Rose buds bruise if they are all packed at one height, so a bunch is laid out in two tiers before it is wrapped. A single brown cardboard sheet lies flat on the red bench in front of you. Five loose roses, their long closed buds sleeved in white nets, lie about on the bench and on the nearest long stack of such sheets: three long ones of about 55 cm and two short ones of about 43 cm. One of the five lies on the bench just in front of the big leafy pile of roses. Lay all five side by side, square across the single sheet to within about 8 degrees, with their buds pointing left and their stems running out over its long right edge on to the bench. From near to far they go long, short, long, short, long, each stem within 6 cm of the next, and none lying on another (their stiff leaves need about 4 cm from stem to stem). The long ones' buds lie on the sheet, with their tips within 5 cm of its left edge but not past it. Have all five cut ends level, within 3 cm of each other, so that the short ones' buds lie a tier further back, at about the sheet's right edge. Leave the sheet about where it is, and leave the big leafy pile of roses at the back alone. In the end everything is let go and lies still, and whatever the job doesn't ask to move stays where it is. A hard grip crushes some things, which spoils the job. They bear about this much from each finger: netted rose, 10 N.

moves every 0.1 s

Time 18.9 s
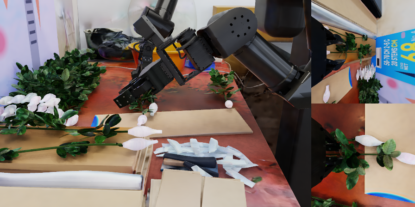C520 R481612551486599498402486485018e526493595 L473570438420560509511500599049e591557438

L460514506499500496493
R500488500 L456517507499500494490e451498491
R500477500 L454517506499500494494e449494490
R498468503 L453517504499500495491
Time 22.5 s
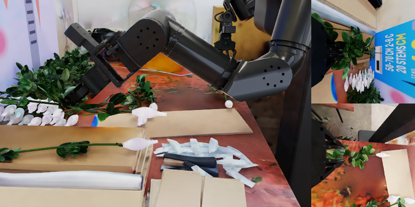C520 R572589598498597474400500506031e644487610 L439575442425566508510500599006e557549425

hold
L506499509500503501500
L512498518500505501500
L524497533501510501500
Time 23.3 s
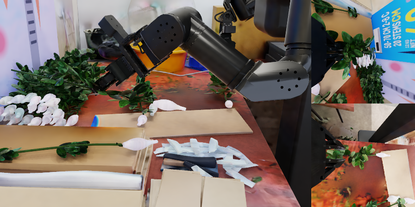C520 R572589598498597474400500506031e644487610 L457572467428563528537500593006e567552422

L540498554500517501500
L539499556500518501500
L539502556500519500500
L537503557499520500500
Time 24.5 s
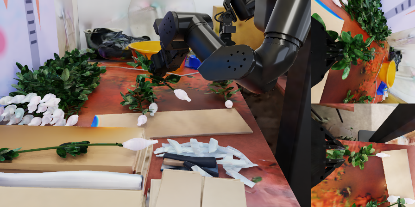C520 R572589598498597474400500506031e644487610 L498581536474568569594501535006e551547428

L523524552496519498500
L518533539497515499500
L512540528497511500500
L507545514497506499500
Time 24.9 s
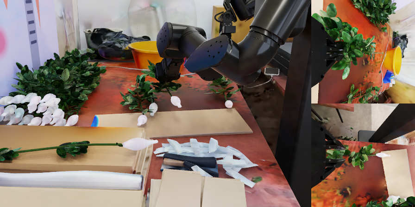C520 R572589598498597474400500506031e644487610 L505594551489570570599500516006e545545437

L504543508499503499500
L501536501
L503530500
L501520500
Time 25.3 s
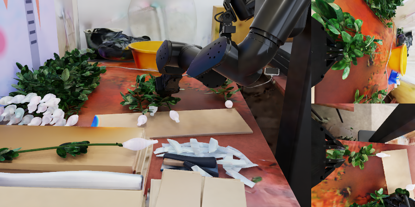C520 R572589598498597474400500506031e644487610 L505607552490570570599500515006e546546440

L501516500
L501509500
L501503501
hold
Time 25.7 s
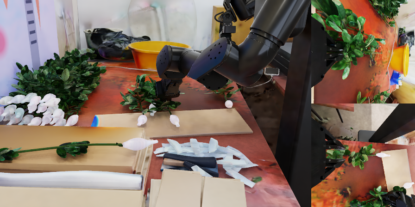C520 R572589598498597474400500506031e644487610 L506610552490571570599499515006e547547441

hold
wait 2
L500500500500500500514
L499500500500500500514
L499499500500500500511
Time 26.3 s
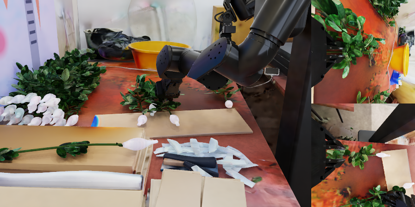C520 R572589598498597474400500506031e644487610 L506610552490571570599499514018e547547441

hold
L500488500
L500477499
L498468496e490493489
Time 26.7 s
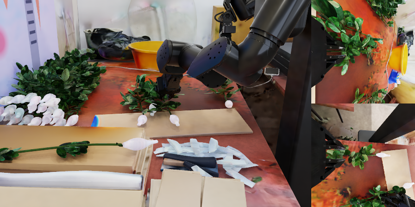C520 R572589598498597474400500506031e644487610 L507605552491571570599498514020e546546439

L498466491e489492486
L497462482500499502500
L498460476500498502500
L494461461501493502500
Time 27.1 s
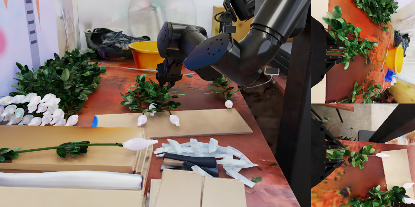C520 R572589598498597474400500506031e644487610 L507593546489571569599499516020e544544432

L492463450502489502500
L491473440502485501500
L491479439503484502500e540506460
L490484436502483502500e545505462
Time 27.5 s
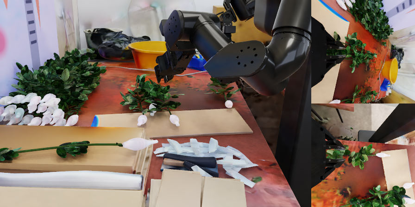C520 R572589598498597474400500506031e644487610 L502579520472568567593502537020e556544414

L491485436502483501500
L490485435502483501500
L490487434502483501500
L491489433502483502500
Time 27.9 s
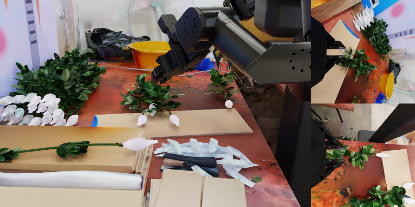C520 R572589598498597474400500506031e644487610 L498573494455565561582502558020e573542401

L490490432501483502500
L491492432501483501508e549489482
L491493432501483501508e549490488
L493495433502483501510
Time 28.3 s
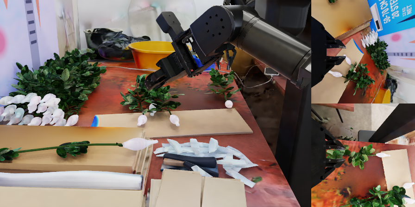C520 R572589598498597474400500506031e644487610 L493569468440563550566502575027e591537393

L492496432501484501506
L493498431501484501509
L492498431501483501506
L493500431501483501510e531499511
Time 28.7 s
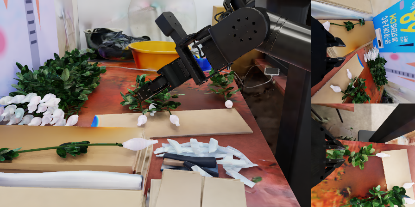C520 R572589598498597474400500506031e644487610 L490567441429560537547502588037e606533392

L492499431502484501507e525503513
L493500435502485501509
L493499439501485501506
L495500455501489501506
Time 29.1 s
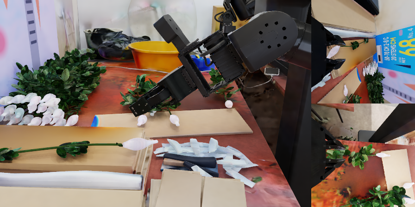C520 R572589598498597474400500506031e644487610 L487567417422558523528500596046e612534396

L496500469501493501500
L499500485500497500500
L500500495
hold
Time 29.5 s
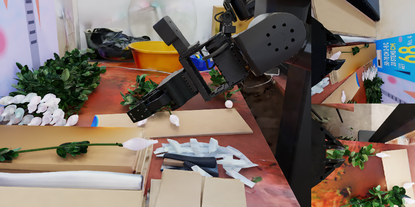C520 R572589598498597474400500506031e644487610 L486567411421558520524500597049e613534397

hold
hold
L493506502500500498496
L486512504499500496500
L474520507498499493488
